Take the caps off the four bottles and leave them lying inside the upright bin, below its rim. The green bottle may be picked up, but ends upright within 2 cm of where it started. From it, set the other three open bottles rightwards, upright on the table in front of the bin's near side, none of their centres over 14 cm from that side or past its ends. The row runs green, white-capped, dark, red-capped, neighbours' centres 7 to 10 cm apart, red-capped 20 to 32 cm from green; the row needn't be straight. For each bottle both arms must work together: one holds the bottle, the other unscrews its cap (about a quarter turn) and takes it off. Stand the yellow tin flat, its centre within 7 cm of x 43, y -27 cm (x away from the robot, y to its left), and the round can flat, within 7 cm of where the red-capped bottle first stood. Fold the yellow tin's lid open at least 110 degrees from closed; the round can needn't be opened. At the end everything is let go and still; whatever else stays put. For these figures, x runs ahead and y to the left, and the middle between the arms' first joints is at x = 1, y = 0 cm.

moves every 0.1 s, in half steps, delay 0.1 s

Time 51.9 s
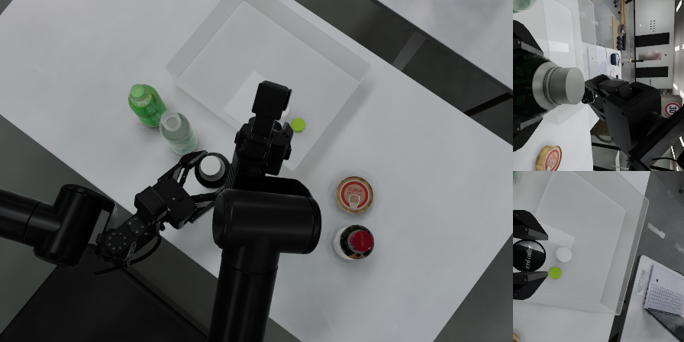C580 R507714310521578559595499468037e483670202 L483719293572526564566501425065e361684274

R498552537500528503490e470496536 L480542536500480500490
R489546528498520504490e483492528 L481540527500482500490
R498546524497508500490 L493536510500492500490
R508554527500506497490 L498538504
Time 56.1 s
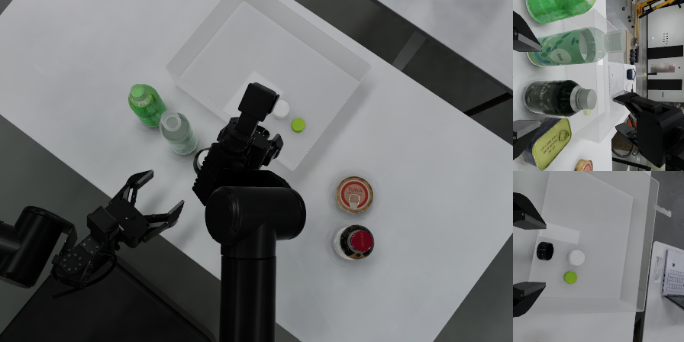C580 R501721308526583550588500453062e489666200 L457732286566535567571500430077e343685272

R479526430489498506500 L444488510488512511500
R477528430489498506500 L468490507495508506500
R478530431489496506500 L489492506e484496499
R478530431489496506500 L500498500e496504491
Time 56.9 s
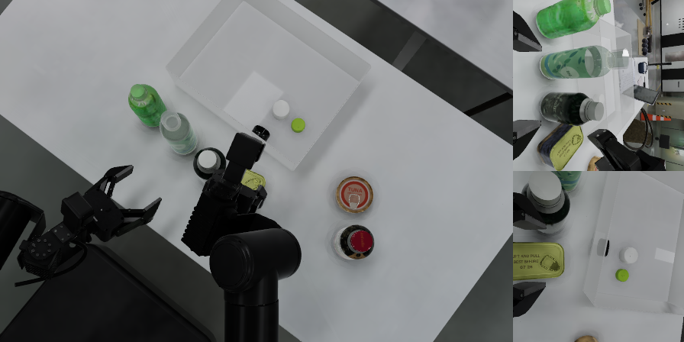C580 R493729285519590539590500457062e491673186 L448730287567542561567500426077e332680277

R487522457492498503500
R496526478
R497530490498500501500
R498530494
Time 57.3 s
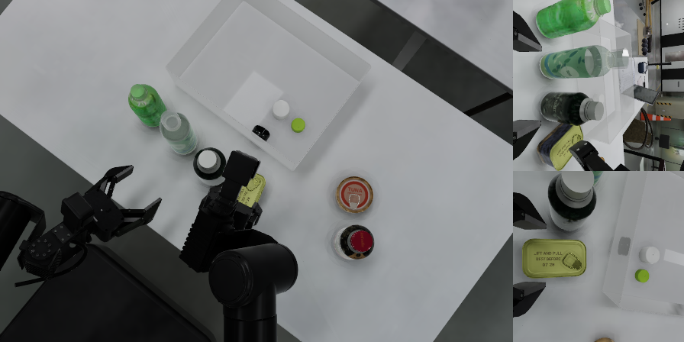C580 R491734278517592536591500458062e490674181 L448730287567542561567500426077e332680276

R499526496497500502500
R498520497
R499516498
R499514498
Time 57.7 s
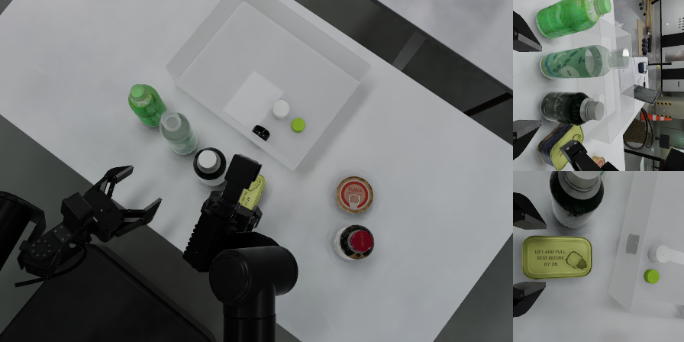C580 R491739277516592535591500458062e490675181 L448730287567542561567500426077e332680276

R496516498
R496518498498498501500
R496512498
hold
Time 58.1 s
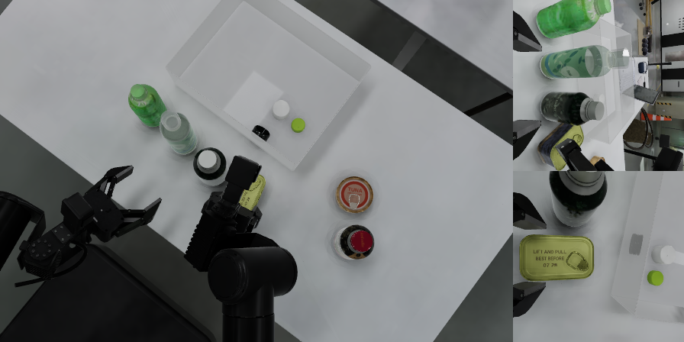C580 R491742277515593535591500459062e490675181 L448730287567542561567500426077e332680276

hold
hold
hold
R504516505500500500527
R504530509500500500527
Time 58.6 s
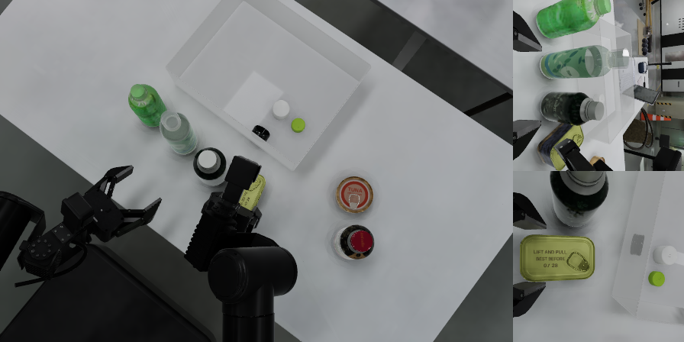C580 R491743277515593535591500459067e489675182 L448730287567542561567500426077e332680276

R504530509500500500518
R502522509500500500505
R503518508
R502514506
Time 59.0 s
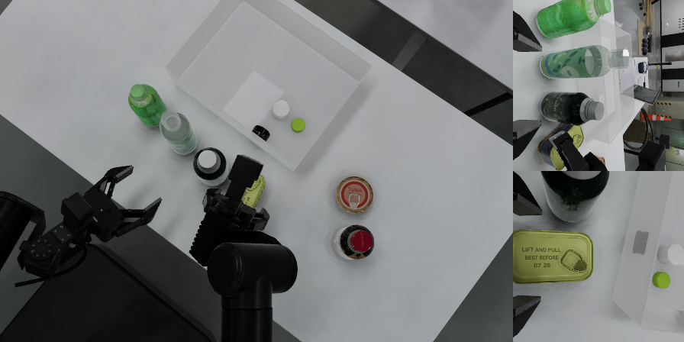C580 R492748279515593534591500459089e489675184 L448730287567542561567500426077e332680276

R502512506
R502514506
R501514504
R501512504
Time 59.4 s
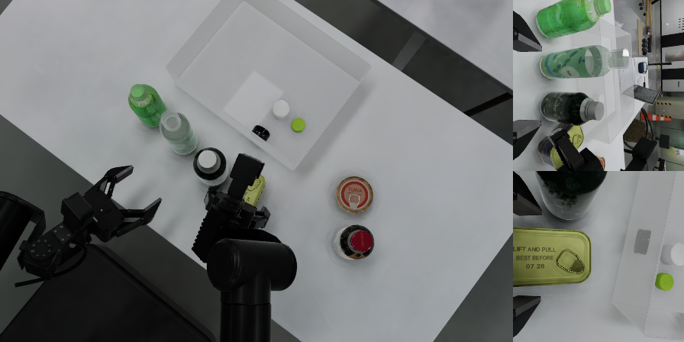C580 R492751280515593534591500459089e488675185 L448730287567542561567500426077e332680276

R501506504
hold
hold
hold
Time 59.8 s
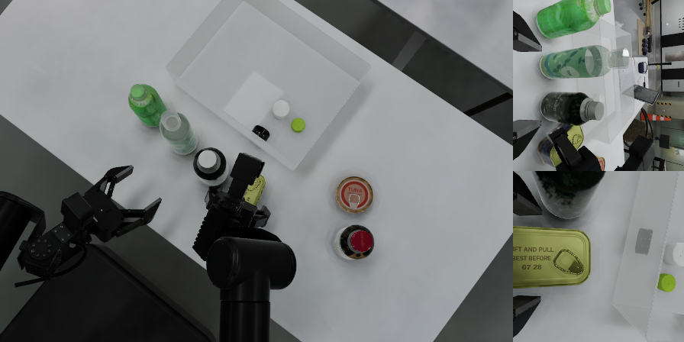C580 R492752281515593534591500459089e488675186 L448730287567542561567500426077e332680276

hold
R500500500500500500460
R500500500500500500460
R500500500500500500460
R500500500500500500460
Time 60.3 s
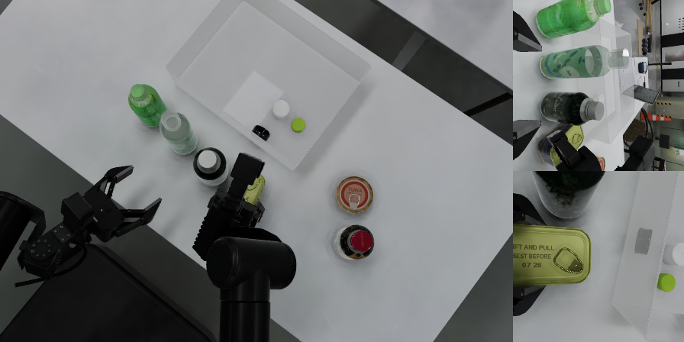C580 R492752281515593534591500459061e488675186 L448730287567542561567500426077e332680276

R500500500500500500460
R500500500500500500460
R506482488500508500490
R512464476500518500490
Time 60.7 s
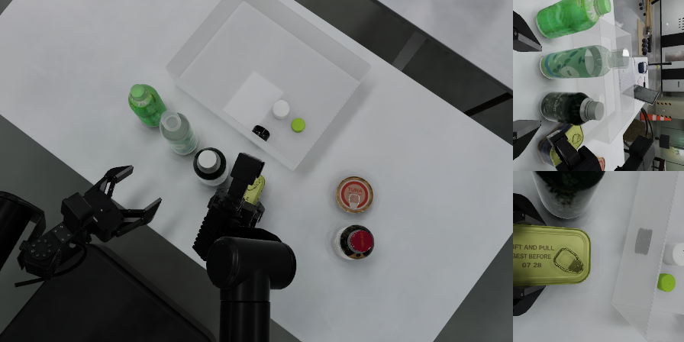C580 R492751280516593534591500458061e488675185 L448730287567542561567500426077e332680276

R521476461500526500490
R525494453500534500490
R524504446498536501490
R522504446501534502490
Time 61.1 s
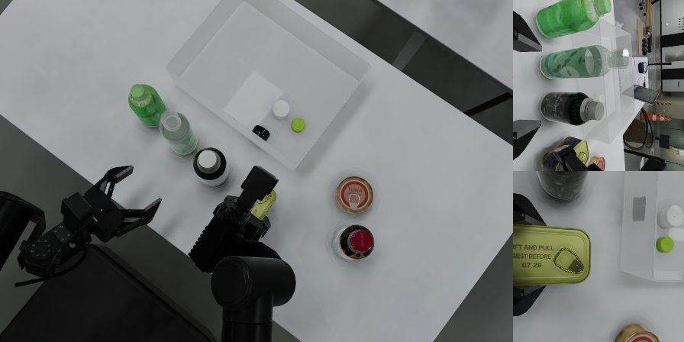C580 R497747273523593530580499440061e486678178 L448730287567542561567500426077e332680276

R524502446501534502490
R523504445498536501490
R523502445500536500490
R520502447501534502490
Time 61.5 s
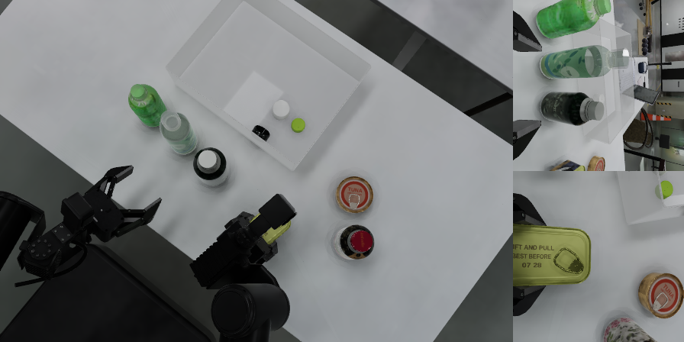C580 R502747262530593523562500421061e483682168 L448730287567542561567500426077e332680276

R522502446500534500490
R523502447500536500490
R522502446500536500490
R520500450500534500490
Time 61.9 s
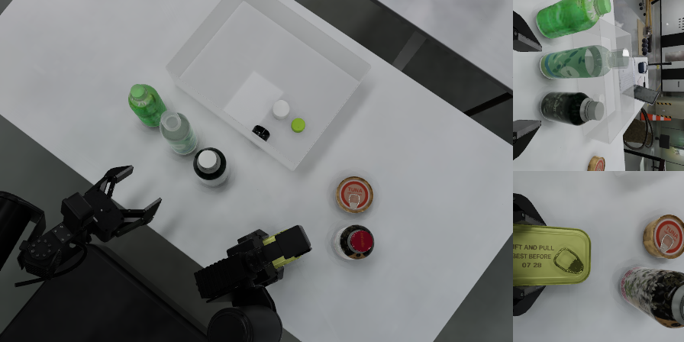C580 R507747252535593515539500408061e479684161 L448730287567542561567500426077e332680276

R510500470501520502490
R509500476501516502490
R514498472500520500490
R514500472500518500490
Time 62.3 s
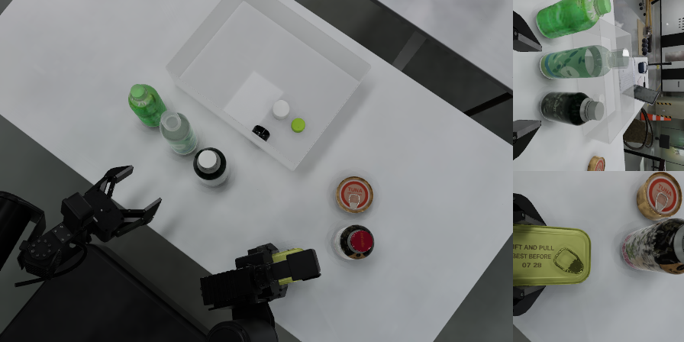C580 R510748245537593509523500403061e475686157 L448730287567542561567500426077e332680276

R507500482500512500490
R504506489500508500490
R501510494
R502512493500504500490
